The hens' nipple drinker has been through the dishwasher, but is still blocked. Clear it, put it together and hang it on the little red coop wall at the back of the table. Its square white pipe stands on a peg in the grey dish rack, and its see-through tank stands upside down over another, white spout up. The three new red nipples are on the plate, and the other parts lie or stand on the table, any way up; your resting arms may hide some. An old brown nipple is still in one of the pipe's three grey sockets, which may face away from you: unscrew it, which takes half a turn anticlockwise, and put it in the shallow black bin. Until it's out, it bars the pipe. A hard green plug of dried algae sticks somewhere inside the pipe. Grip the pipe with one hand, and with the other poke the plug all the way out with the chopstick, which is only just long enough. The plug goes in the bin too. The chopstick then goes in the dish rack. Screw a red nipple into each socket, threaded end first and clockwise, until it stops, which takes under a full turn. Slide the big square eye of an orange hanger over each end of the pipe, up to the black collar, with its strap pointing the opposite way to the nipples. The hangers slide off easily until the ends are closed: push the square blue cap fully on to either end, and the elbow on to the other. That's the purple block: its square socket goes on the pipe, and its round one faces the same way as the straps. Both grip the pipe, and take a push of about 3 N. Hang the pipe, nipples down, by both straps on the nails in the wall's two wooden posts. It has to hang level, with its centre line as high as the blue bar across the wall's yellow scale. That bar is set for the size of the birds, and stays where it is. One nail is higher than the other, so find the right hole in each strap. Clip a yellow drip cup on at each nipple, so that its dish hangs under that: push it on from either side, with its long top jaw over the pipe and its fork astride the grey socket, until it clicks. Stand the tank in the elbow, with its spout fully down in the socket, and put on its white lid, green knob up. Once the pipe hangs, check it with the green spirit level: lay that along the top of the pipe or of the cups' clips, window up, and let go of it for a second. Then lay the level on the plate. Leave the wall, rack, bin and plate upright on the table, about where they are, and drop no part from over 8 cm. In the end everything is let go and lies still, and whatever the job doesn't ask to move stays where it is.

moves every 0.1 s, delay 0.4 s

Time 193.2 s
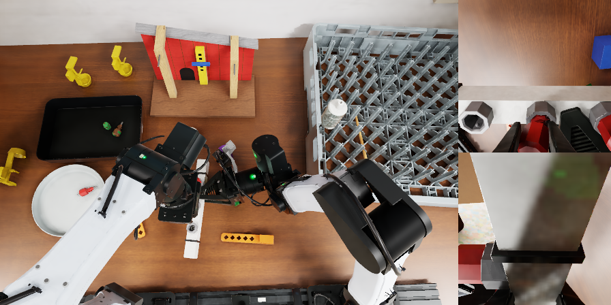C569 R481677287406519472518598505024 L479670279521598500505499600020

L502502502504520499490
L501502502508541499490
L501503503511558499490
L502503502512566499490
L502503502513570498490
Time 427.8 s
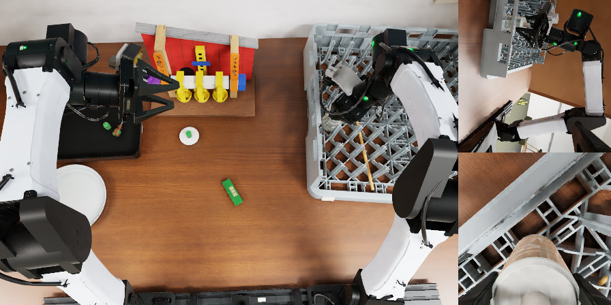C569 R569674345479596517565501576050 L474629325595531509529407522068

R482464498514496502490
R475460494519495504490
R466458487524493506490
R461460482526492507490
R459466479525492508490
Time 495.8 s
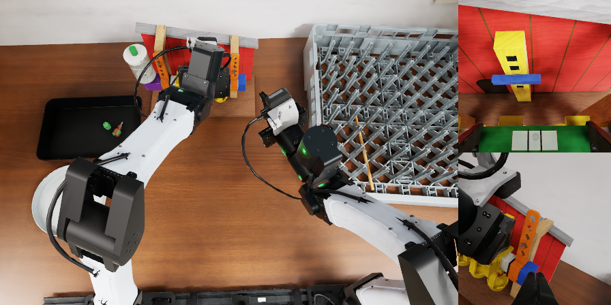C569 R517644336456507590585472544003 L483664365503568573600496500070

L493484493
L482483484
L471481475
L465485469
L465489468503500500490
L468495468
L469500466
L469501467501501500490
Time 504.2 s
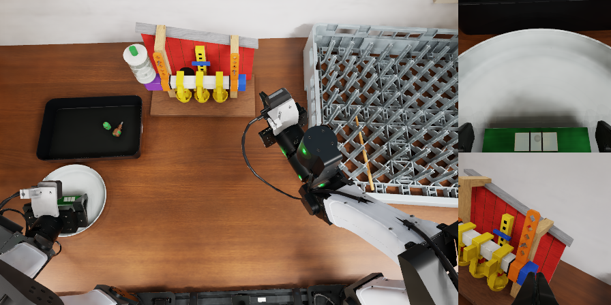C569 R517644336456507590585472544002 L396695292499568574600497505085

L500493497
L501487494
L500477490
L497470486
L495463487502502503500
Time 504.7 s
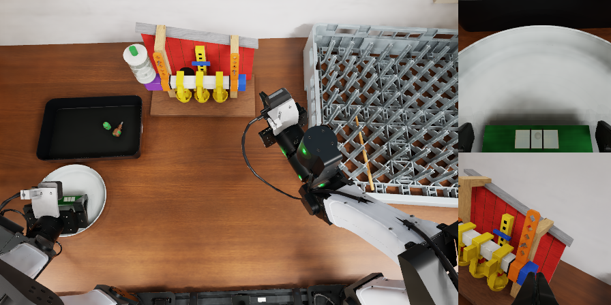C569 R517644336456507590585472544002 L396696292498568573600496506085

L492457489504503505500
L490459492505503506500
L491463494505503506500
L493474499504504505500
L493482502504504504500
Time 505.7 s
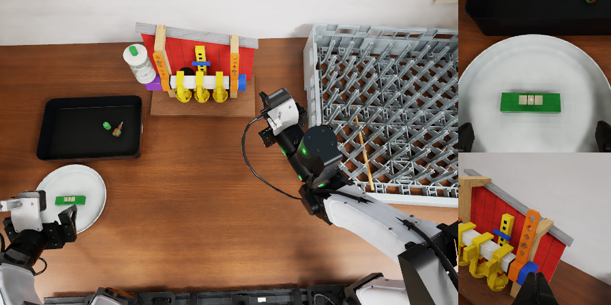C569 R517644336456507590585472544002 L398680282499570572600495507085

L498496502
hold
hold
hold
hold
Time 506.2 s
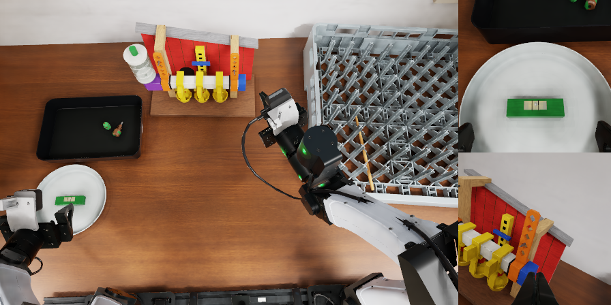C569 R517644336456507590585472544002 L397678283498568573600497505085

hold
R500500500500500500540
R500500500500500500540
R500500500500500500537
R500500500500500500518
R500500500500500500509
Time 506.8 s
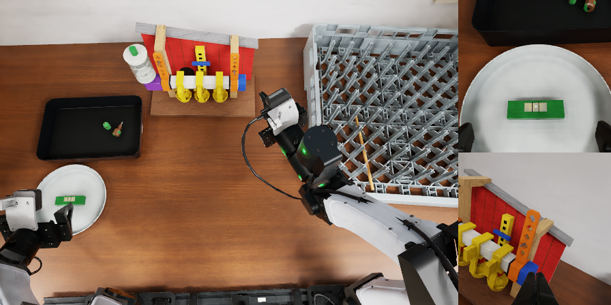C569 R517644336456507590585472544022 L397677283499568574600497505085

hold
hold
hold
hold
hold
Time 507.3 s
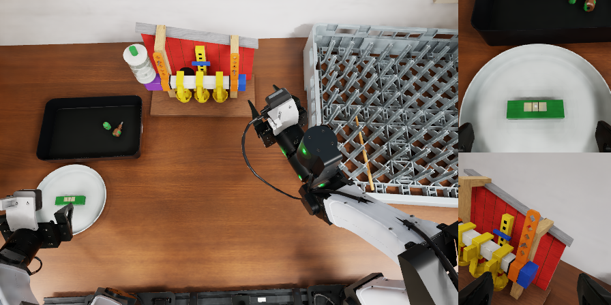C569 R517644336456507590585472544059 L397678283499568574600497505085

hold
hold
hold
hold
hold
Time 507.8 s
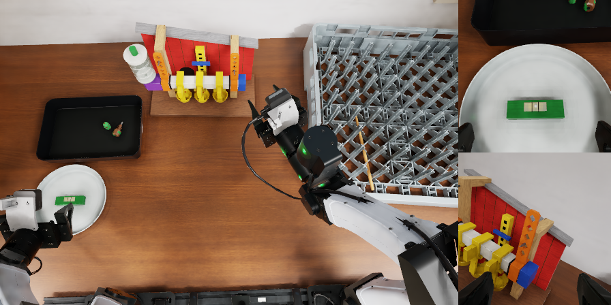C569 R517644336456507590585472544059 L397678283499568574600497505085

hold
hold
hold
hold
hold
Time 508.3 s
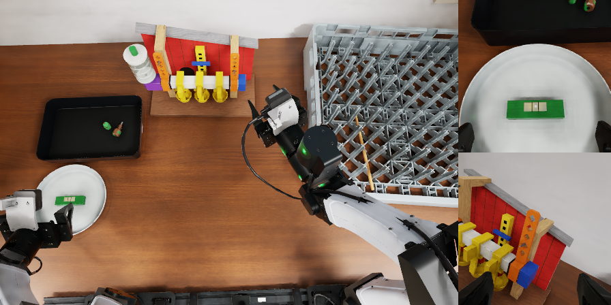C569 R517644336456507590585472544059 L397678283499568574600497505085

done
